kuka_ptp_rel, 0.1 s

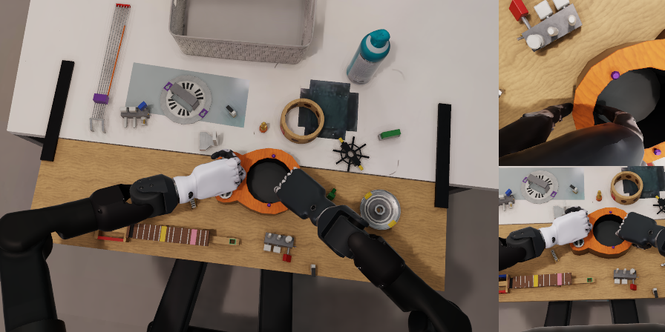R joints -49 -42 52 -4 -44 -11 34, 438 -113 40, 0 1 -100, 50 87 0, 23, tips -16 95 167, -16 143 177, -33 104 137, -39 104 115, -53 104 115. L joints -65 37 -88 4 73 4 8, 494 44 59, 49 -1 -87, -3 -100 -1, 29, tips 42 109 147, 42 164 146, 50 116 106, 63 116 91, 86 113 82. Camera 297 -33 1038, 20 3 -98, 14 -99 0

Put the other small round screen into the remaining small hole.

R: GRIP(0.0)
L: PTP_REL {A1 0.52, A2 -0.74, A3 0.29, A4 -1.99, A5 0.39, A6 2.75, A7 -5.43}
L: GRIP(0.0)
